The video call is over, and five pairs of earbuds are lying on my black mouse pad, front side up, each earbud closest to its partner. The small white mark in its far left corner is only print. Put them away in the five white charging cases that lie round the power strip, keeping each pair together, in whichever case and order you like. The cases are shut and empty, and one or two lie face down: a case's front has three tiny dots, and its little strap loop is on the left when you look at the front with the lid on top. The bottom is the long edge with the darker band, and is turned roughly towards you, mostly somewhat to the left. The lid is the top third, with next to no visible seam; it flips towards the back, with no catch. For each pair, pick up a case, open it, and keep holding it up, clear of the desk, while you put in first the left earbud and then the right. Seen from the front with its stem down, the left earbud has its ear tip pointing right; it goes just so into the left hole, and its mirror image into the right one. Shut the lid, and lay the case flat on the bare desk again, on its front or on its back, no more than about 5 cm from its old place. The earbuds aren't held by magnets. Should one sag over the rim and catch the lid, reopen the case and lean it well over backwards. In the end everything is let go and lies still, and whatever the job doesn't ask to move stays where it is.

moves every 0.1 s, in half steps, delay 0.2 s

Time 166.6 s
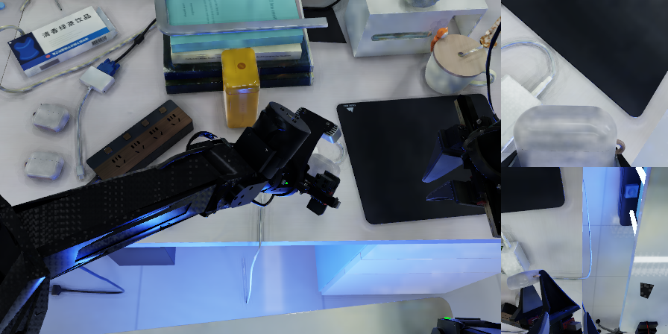C564 R560629301467594498502499400023 L536659320569567528563465431059

L555448499528516453490
L545444493528518453490
L536442488530518453490
L528442483532518456490
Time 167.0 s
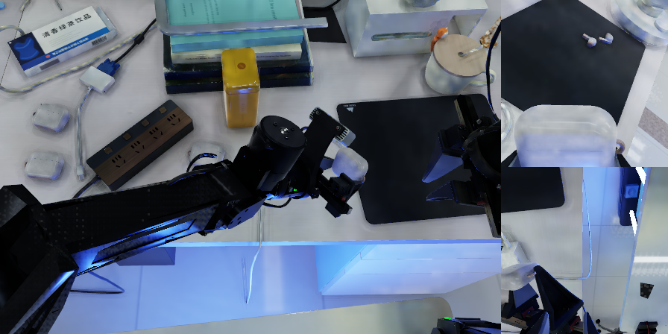C564 R560629301467594498502499400023 L545653319586542528545461420059

L521444478531518458490
L513444475533518458490
L504446470535518458490
L496450465537518460490
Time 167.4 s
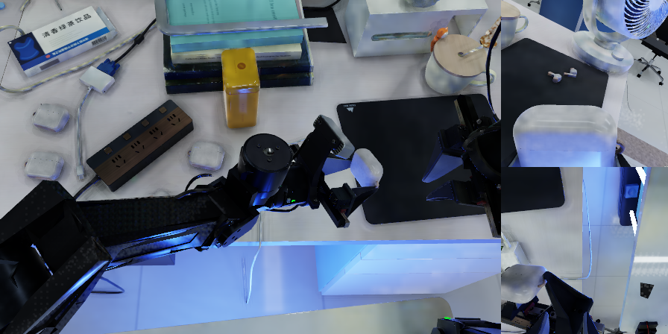C564 R560629301467594498502499400023 L549648315596516523527466410059

R485502504 L490454463539518460490
R471504508 L485460460541516463490
R460506511 L482468464538514466490
R458506513 L482474470536512470490
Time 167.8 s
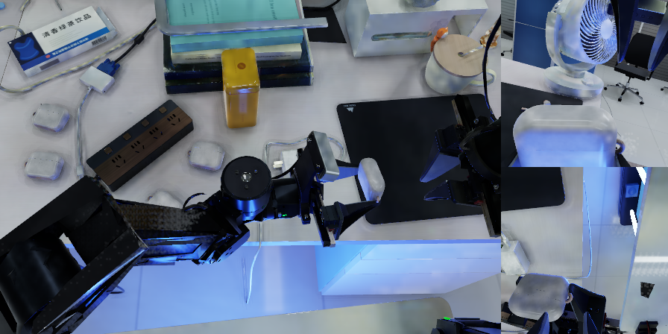C564 R557629302467594498503499400023 L548643308599491512510481402059

R467506510 L492486481527508477490
R475504507 L501494490520504482490
R487504504 L502490500511500489490
R498504504 L498484502507500493490
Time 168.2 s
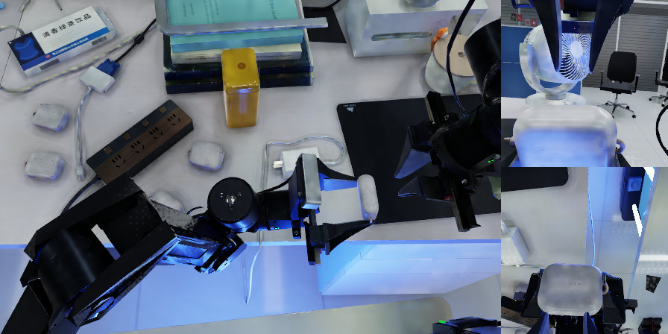C564 R550630303466594498503499400023 L547644303597477503501495400059

R502502502 L496482501507500495490
L496484501505498495490
L496486503505498495490
L496486503505498495490
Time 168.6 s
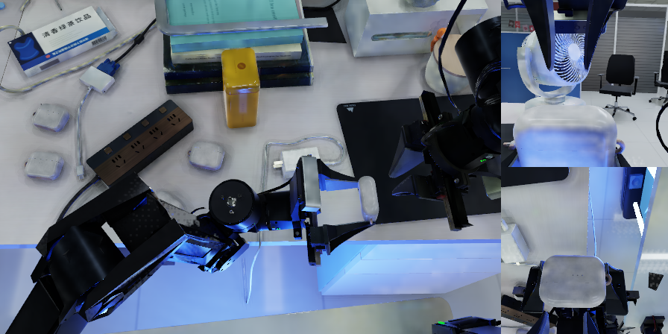C564 R550630303466594498502499400023 L548644303597476501501497400059

L498488504
L500492502
L500494502
L500496502
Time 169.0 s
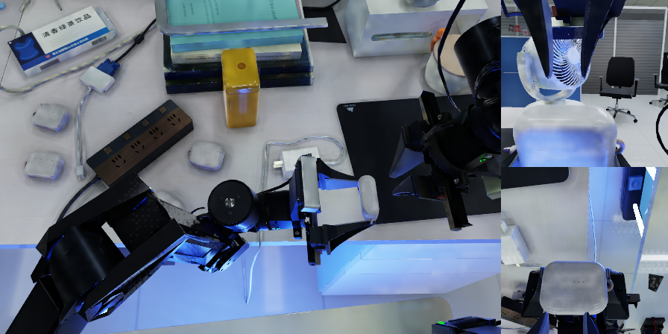C564 R550630303467594498502499400023 L547642303597475501501498400059

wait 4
R496516500
R493530495504500502500
R484528496
R480514500
R479504504
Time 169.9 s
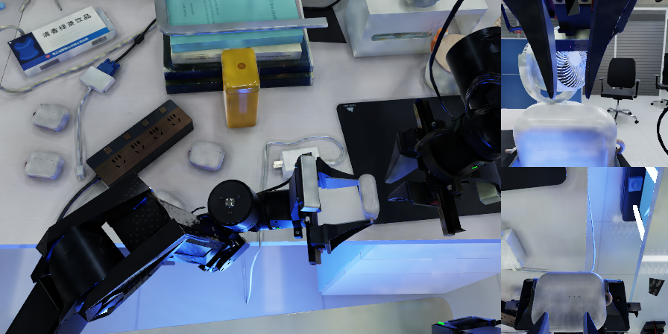C564 R549635302467594499502500400023 L547642303597474502501499400059

R480498500
R474492497
R468490496497500506500
R464492496497500508500
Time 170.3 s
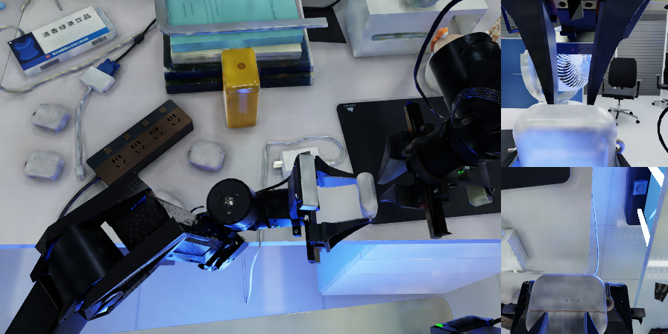C564 R547635303470595501502502400023 L547642304597474502502499400059

R464498496497500508500 L500494496
R470502496497500506500 L500492498
R478506499 L498492502
R482510500
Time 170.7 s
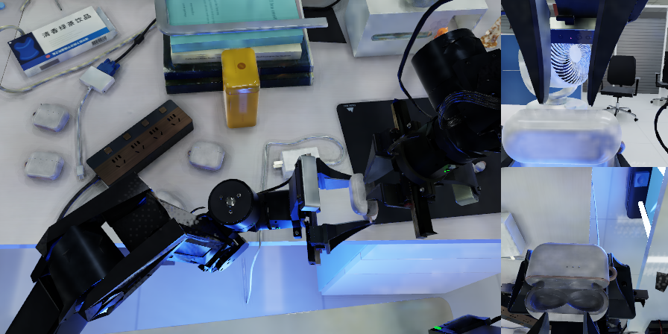C564 R541634303467594500502501400023 L547642303597474502501499400059

R484512500 L498508502
R498496500 L500508502
R510478499 L502506500
R522472515507488507513 L502504500
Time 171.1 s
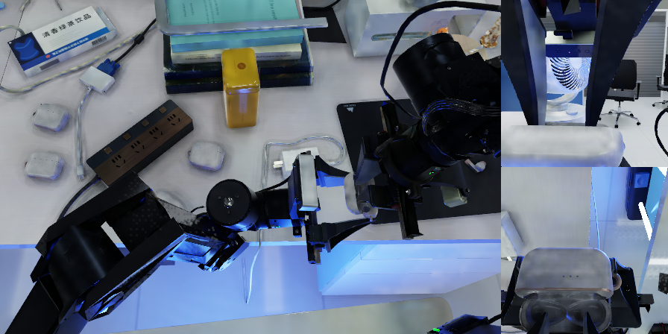C564 R539635303469595501501501400023 L547641304596473502502499400059

R529476530517474506513
R538496553534456504507
R546512568546444504500
R553524577555436499500
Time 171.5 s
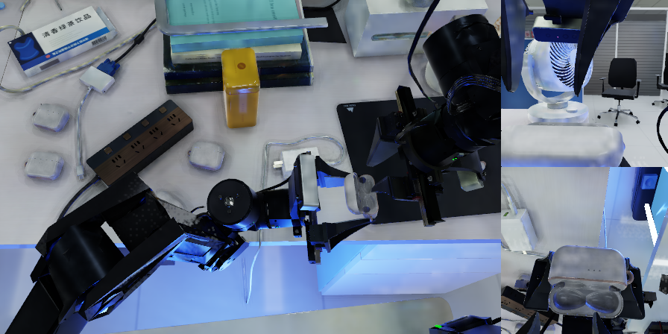C564 R545631308465594506513511401035 L547642304597474502502499400059

R555528575559434495500
R562532570560434487500
R566532567561436481500
R571534561561438475500
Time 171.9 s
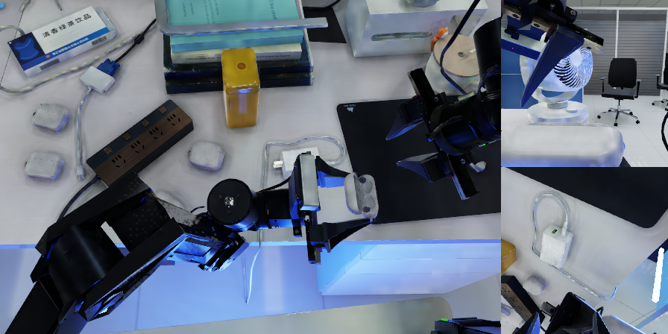C564 R557638322463590523546540421035 L547642304597474502502499400059

R574534555560440471500
R577536548559442465500
R579536542559442461500
R581538532556444454500
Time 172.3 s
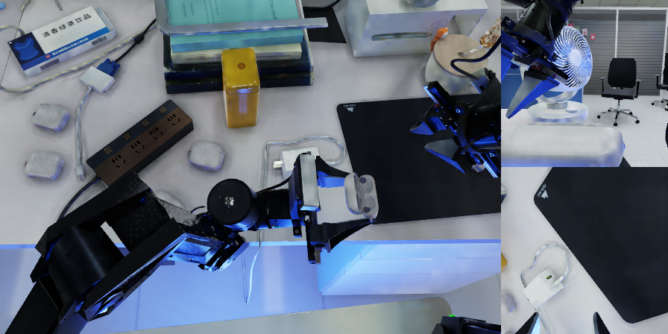C564 R572646331467585541576550458035 L547642304597474502502499400059

R583538526554446450500
R581544516551448446500
R579550510548450441500
R562550504539458448500
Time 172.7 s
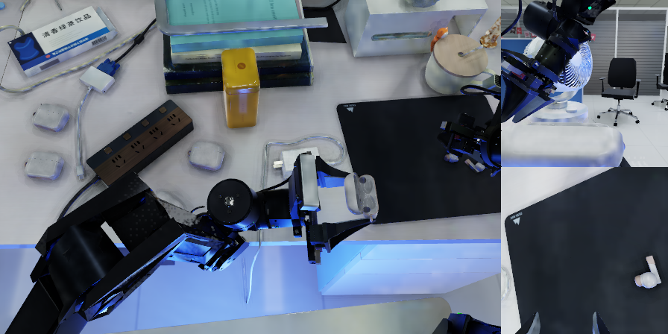C564 R589657334476579556595531497035 L547642304597474502502499400059

R546546502531466458500
R524534503522478472500
R510524503514486486500
R503508506511492493500
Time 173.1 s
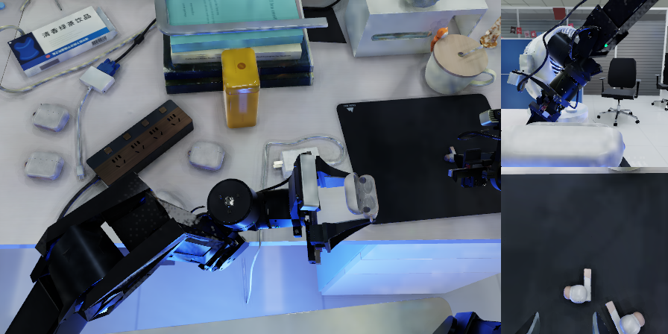C564 R599668332484574565598505519035 L547642304597474502502499400059

R499500506508494497500
R497494506506496499500
R496494503
R496496501
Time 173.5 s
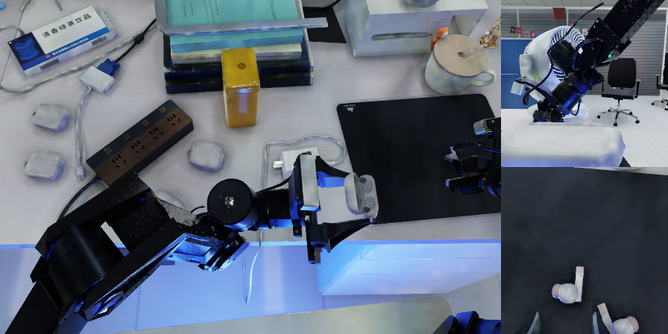C564 R599669333485573567598501521035 L547642304597474502502499400059

R498496502
R498494502
R498496502
hold
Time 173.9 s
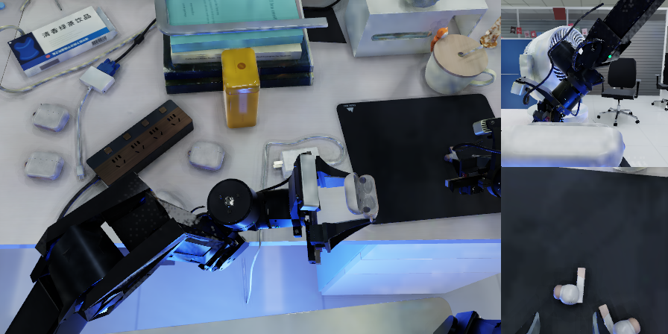C564 R599669333484572567598501522035 L547642304597474502502499400059

hold
hold
R497514512500510500500
R493530523500518500500
R499538524500518500500
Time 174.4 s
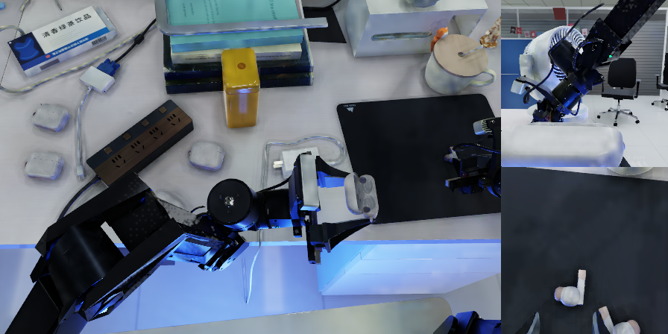C564 R598669334484572568598501522035 L547642304597474502502499400059

R506538519500512500500
R507522511500508500500
R505508507
R506502503498504498482
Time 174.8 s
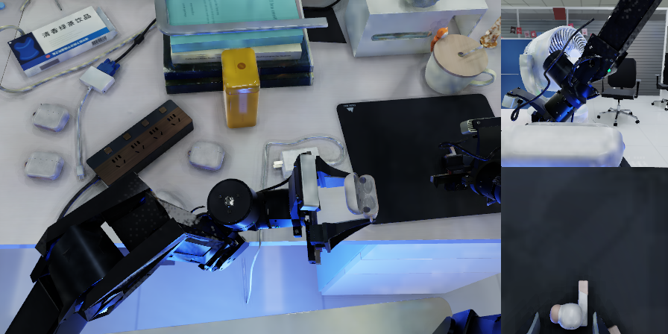C564 R597676337488572569599502515035 L547642304597474502502499400059

R504504500498502498482
R504504500498502500491
R504502500498502500494
R504502500498502500494
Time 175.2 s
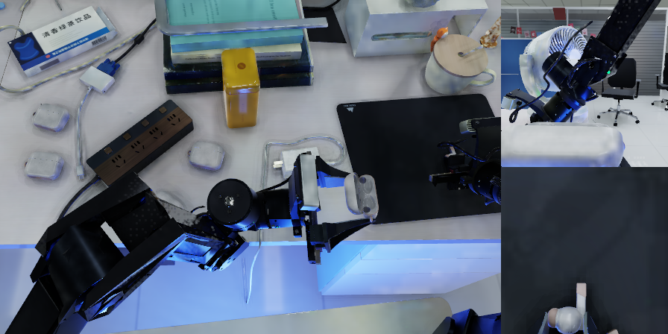C564 R597676337489571569599501515023 L547642304597474502502499400059

R502502498498502500494
R502502498498502500504
hold
hold
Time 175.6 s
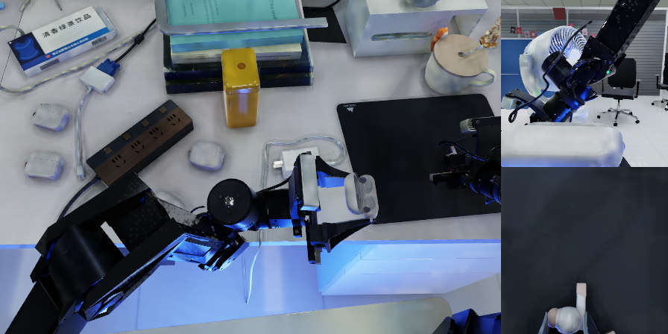C564 R598676337489572569599501514023 L547642304597474502502499400059

hold
R498480504498502504500
R495456511497504508500
R474430517493510521500
R454418516486518535500
R429418505476526547500
R416422494469534557500
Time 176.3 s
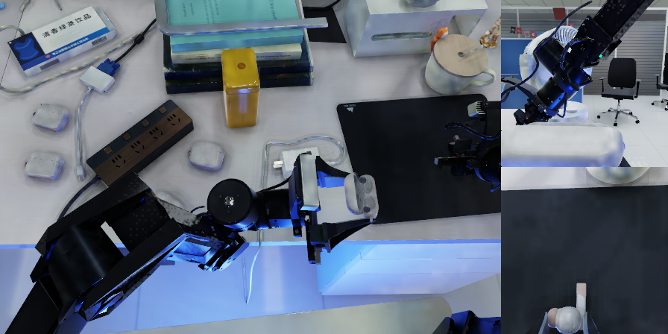C564 R594665341486574566599512507023 L547642304597474502502499400059

R406430478460542560500
R401432470456546559500
R403438456451548554500
R406440448449550552500
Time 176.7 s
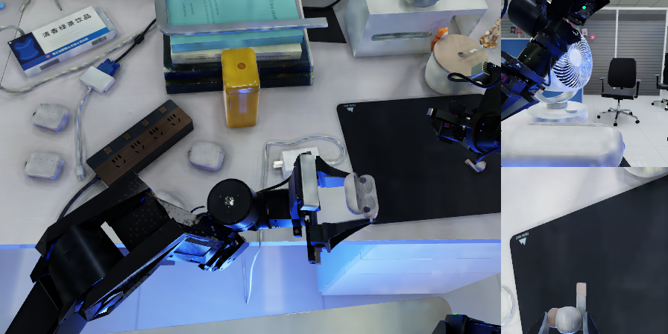C564 R577650339473580553588543479023 L547642304597474502502499400059

R411444437444554546500
R414446431443554539500
R421452422442556533500
R428454415440558529500
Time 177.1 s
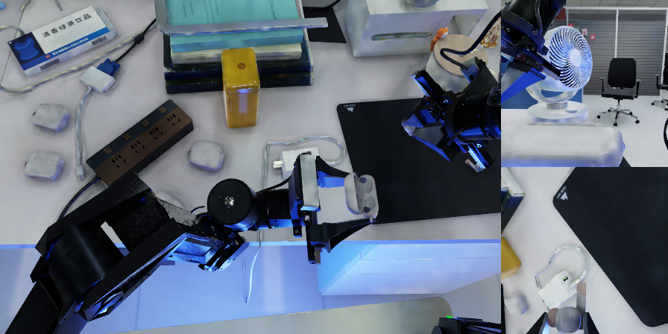C564 R559638329464586535561550439023 L547642304597474502502499400059

R439458408439562521500
R445462403438562515500
R457476408443556507500
R468486417449552502500
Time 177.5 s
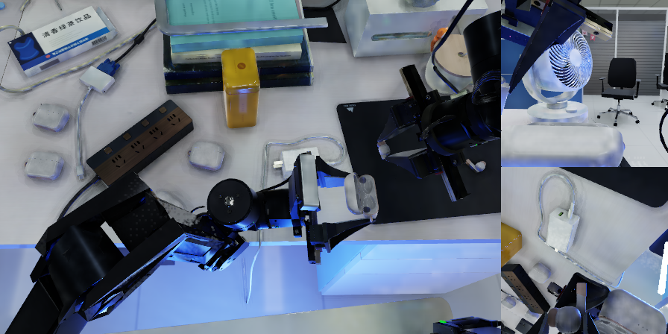C564 R546630313461591515528527408023 L547642304597474502502499400059

R483502441464538500500
R491512461476526499500
R496512481488512499500
R499504492496504500500
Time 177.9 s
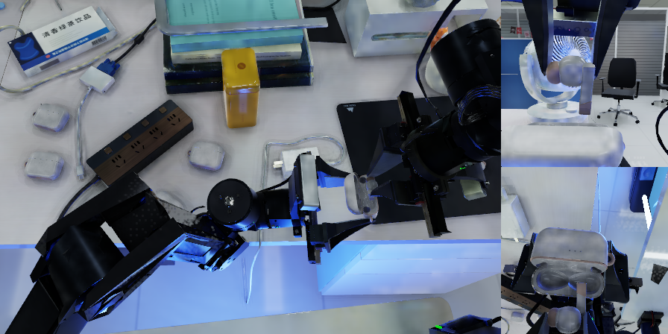C564 R542629301463593502504503400023 L547642304597474502502499400059

hold
hold
hold
hold
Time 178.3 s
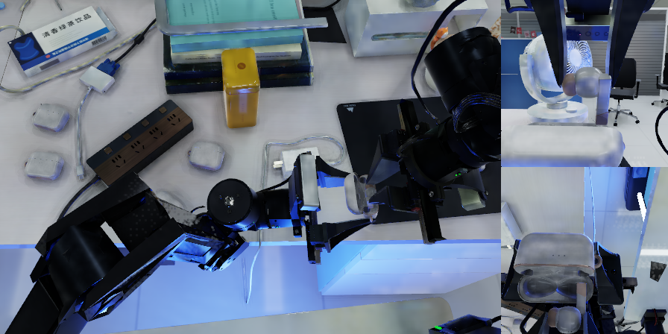C564 R542630300463593501502502400023 L547642304597474502502499400059

R498506500
R498510500498500500500
R498512502
R500512502
R502512502
R502508502
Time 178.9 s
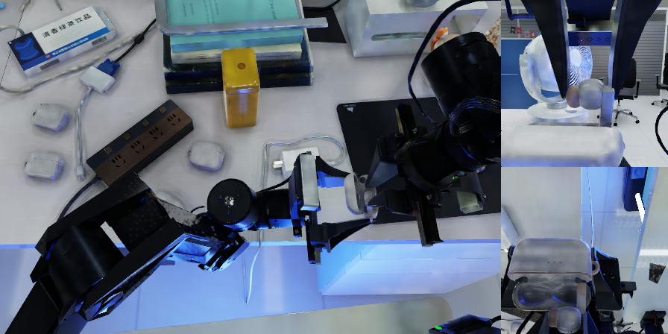C564 R542632300464593500502500400023 L547642304597474502502499400059

R499506496
R495504491
R497506494
R499508496
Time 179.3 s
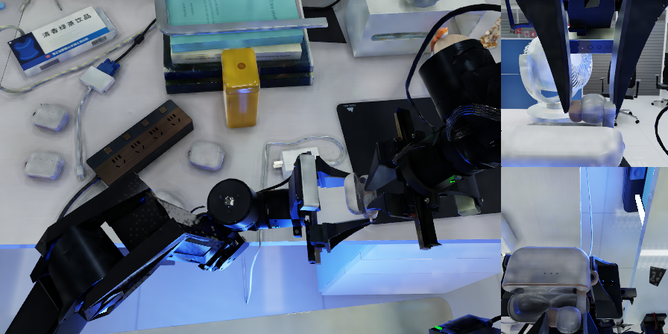C564 R542634299464593500502501400023 L547642303597474501501499400059

R500510498
R502508498
R504508500 L498500504
R504508502
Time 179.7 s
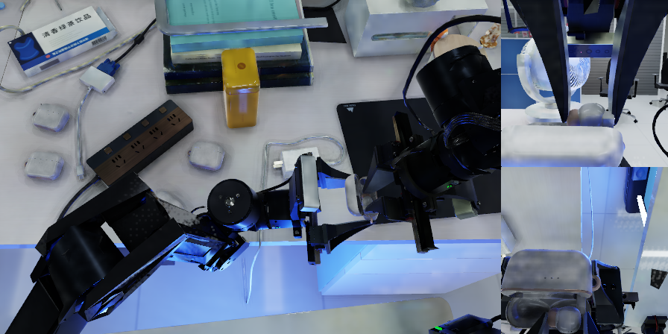C564 R542635299464593501501501400023 L547642303597474501501499400059

R500506500
hold
hold
hold
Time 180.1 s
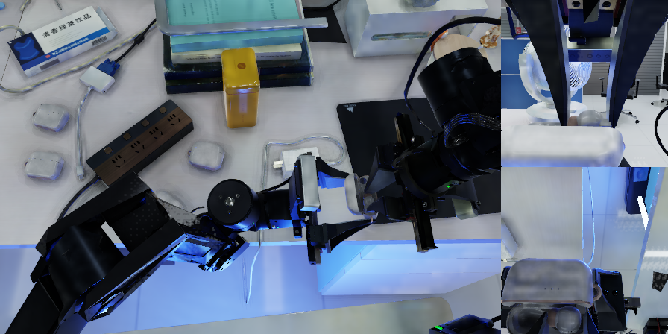C564 R542636300464593501501501400023 L547642303597474502501499400059

hold
R498500498498498502514
R498500498498500502505
hold
hold
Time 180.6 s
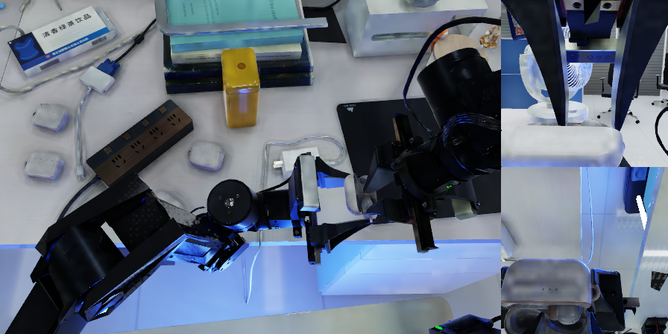C564 R542636299463593500502500400032 L547642303597474502502499400059

hold
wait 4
R498488502
R496476501
R512474520512488499500
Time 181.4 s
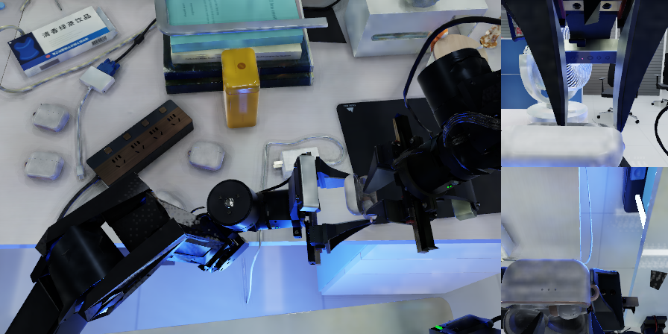C564 R542636299463593500501500400029 L547642303597474502501499400059

R528480536524478499500
R547500562543460495507
R555518579558448491507
R566532587564440484500
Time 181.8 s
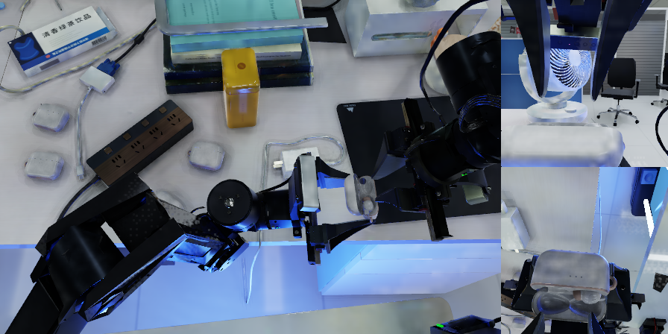C564 R547632305463593508512513402031 L547642303597474502501499400059

R570534587565438478500
R577536582564438468500
R581536576565440464500
R590538570562444455500
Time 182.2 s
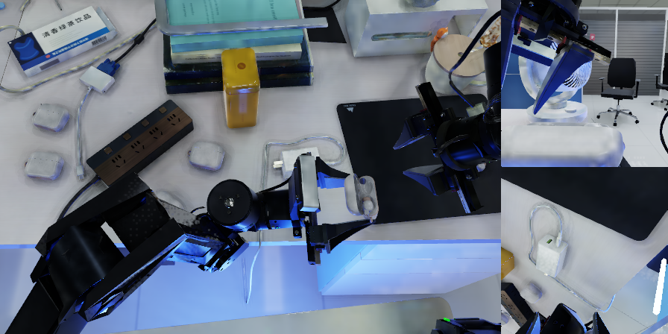C564 R561641320467590530547543423035 L547642303597474502501499400059

R597538564559444449500
R602538553553446442500
R608542543550448438500
R611548530545452433500
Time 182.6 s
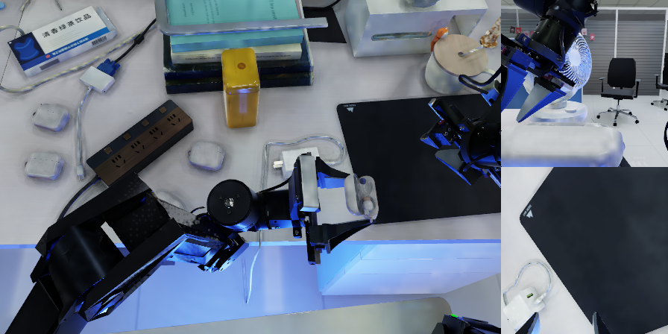C564 R579650330479584550579545459035 L547642303597474502501499400059

R614552522541454428500
R601550512532462437500
R586546505524468449500
R558534503516480466500
